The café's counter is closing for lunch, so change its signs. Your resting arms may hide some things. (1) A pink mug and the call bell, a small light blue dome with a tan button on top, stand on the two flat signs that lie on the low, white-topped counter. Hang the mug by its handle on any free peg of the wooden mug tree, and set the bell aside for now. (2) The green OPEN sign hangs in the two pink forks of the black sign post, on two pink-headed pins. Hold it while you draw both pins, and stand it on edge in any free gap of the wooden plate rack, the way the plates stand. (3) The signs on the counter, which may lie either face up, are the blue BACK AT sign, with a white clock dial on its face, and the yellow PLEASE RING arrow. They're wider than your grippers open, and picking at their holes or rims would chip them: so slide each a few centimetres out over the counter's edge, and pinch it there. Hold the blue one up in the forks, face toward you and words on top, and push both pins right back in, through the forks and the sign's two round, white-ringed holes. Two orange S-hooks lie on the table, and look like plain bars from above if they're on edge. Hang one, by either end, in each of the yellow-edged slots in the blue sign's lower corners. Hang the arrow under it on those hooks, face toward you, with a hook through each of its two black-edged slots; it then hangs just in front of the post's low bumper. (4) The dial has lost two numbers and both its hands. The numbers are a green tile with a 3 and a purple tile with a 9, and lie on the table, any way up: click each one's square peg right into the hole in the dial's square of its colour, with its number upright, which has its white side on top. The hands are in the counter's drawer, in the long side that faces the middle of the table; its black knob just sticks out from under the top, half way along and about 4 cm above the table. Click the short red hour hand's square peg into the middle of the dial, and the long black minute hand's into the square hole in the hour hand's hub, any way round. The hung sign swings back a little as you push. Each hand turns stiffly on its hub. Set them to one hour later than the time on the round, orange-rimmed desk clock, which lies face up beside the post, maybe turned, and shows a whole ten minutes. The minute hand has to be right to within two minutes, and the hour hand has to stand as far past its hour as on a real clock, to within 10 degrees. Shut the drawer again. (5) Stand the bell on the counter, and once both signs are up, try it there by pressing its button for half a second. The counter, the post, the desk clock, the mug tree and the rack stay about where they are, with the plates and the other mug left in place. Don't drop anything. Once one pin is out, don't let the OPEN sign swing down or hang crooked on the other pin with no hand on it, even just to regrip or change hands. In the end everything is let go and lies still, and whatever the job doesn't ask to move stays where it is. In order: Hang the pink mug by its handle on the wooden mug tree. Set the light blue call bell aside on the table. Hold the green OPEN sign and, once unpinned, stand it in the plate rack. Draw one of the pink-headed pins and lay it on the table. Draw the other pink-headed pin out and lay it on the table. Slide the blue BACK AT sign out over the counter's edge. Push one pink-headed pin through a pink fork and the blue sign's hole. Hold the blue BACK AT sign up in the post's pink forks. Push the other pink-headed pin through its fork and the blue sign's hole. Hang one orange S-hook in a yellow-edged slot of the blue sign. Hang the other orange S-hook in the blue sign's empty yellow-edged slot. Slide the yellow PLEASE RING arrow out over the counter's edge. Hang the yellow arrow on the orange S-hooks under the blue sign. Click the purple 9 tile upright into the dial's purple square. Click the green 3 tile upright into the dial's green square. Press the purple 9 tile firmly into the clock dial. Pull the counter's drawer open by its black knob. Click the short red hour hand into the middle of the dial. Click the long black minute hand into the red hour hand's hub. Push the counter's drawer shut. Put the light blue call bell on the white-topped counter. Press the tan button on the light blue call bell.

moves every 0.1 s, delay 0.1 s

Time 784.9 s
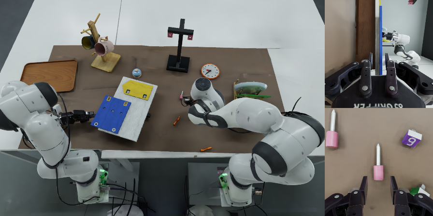C563 R548776390504598519598499482036e592647292 L401764373599500517500400500030e377659334

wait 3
R500509502
R500519503
R500524504
R499527507
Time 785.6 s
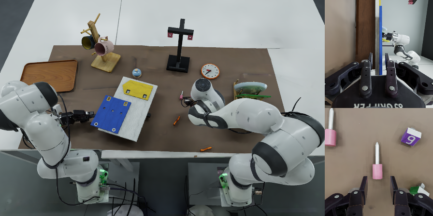C563 R548777389505598519598499482036e592647293 L401764373599500516500400500030e377659334

R497526509
R496524510
R495522510
R494520509
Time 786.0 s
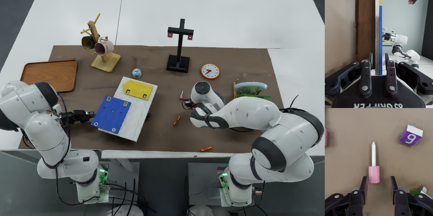C563 R550782389506598519598498481036e593647296 L401764373599500516500400500030e377659334

R493516508
R493512508
R493510508
R493508508
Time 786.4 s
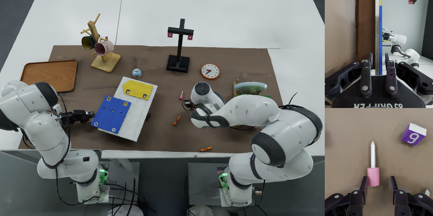C563 R550784389505598519598498481036e593648299 L401764373599500516500400500030e377659334

R493508509500500502464
R493508509500500502464
R494508507499500502465
R495508505498500502480
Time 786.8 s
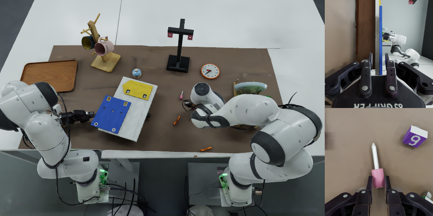C563 R549784390505598520598499481019e593648300 L401764373599500516500400500030e377659334

R496508502498500501482
R498507499498500500482
R499507496498500500482
R500507494
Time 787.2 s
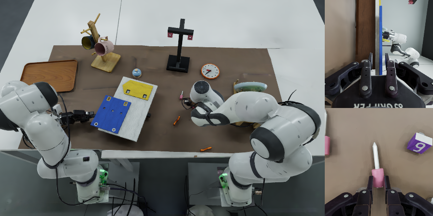C563 R548784393504598520598500481018e593648303 L401764373599500516500400500030e377659334

R500507494
R500507494
R500507494
R500494494
R500481494
R500468495
R501455496
R500446501502498498490
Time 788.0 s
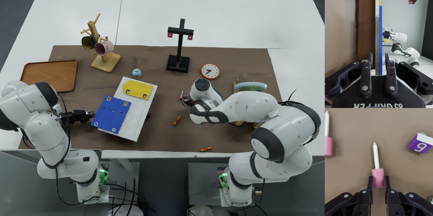C563 R547782393502598517598501480018e593648302 L401764373599500516500400500030e377659334

R499442504503498497490
R496436510504498497490
R493431515504499498490
R491426520504499499490
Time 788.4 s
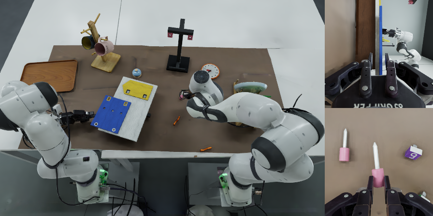C563 R545767399505598521598500480018e592647295 L401764373599500516500400500030e377659334

R489423521504498499490
R488423521503498499490
R487423521503498499490
R487423521503498499490
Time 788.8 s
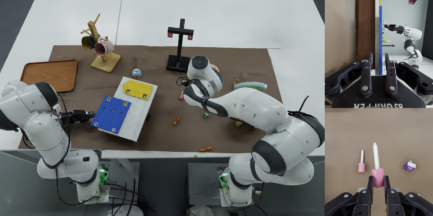C563 R541747409505597525598500479018e592647293 L401764373599500516500400500030e377659333

R488424522503497498490
R489426523503497498490
R488428525503497498490
R486431528502497499490
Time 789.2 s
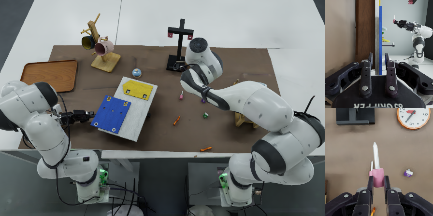C563 R538725417506595531598501480018e593647294 L401764373599500516500400500030e377658333

R485432529502497499490
R484439527
R484445524500498499490
R485460520
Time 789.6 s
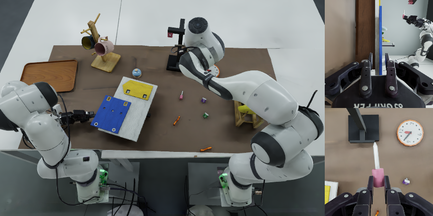C563 R536708426507594534598500480018e593648300 L401764373599500516500400500030e377658333

R487472517
R490484516
R492491515
R492494507
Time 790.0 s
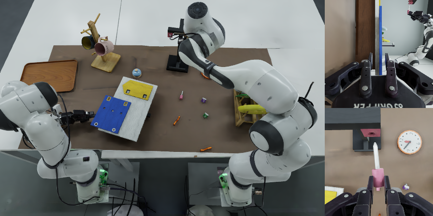C563 R536700436507594535598500481018e594649310 L401764373599500516500400500030e377658333

R491495499
R491494495
R491493493
R491492493
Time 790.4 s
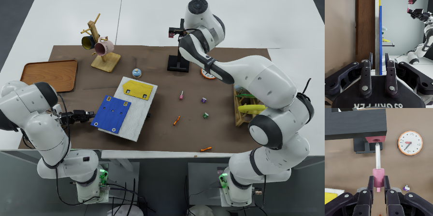C563 R536701437506594533598500480017e595650313 L401764373599500516500400500030e377658333

R491492493
R492493494
R495497494
R499500495
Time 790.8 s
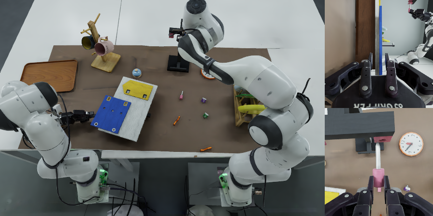C563 R534699436506594534598500482017e594650313 L401764373599500516500400500030e377658333

R501501497
R502501499
R502501500
hold
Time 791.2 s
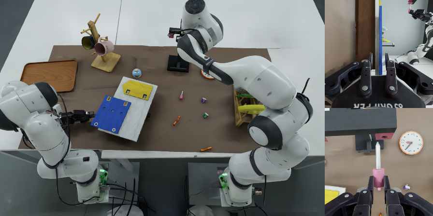C563 R534699436507594533598500482017e594650313 L401764373599500516500400500030e377658333

hold
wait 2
L510500501
L517501503
L519501504
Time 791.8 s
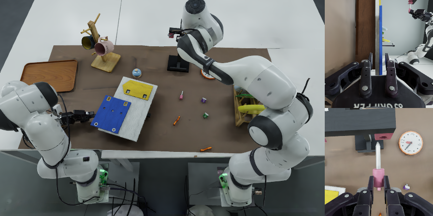C563 R534699436507594533598499482017e594650313 L402765373599500516500400500030e378658333

L521500504
L519499504
L516499504
L511499503
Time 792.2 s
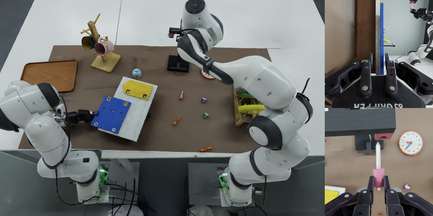C563 R534699436507594533598499482017e594650313 L408765374599500516500400500030e380657332

L510499503
L509499504
L510499504
L512499504
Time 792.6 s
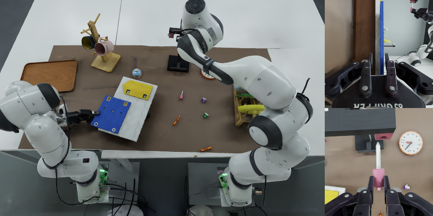C563 R534699436507594533598499482017e594650313 L410765374599500516500400500030e380657332

L512499504
L509499503
L505499503
L503499503
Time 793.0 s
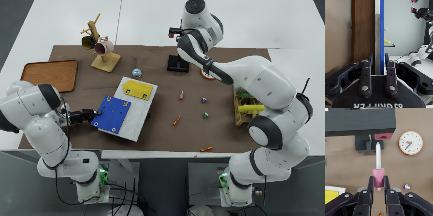C563 R534699436507594533598499482017e594650313 L413765374599500516500400500030e381656331

L501499503
L501499503
L502499502
L501499502
hold
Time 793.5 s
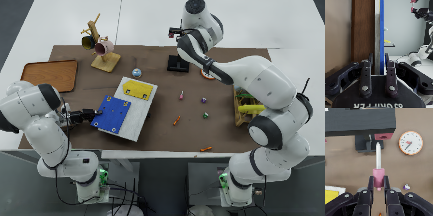C563 R534699436507594533598499482017e594650313 L413765375599500516500400500030e381656331

hold
hold
hold
hold
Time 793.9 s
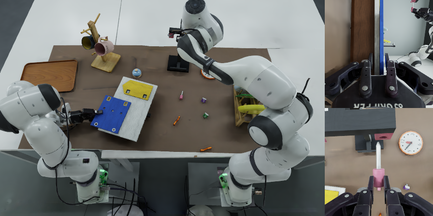C563 R534699436507594533598499482017e594650313 L414765375599500516500400500030e381656331

hold
hold
hold
hold
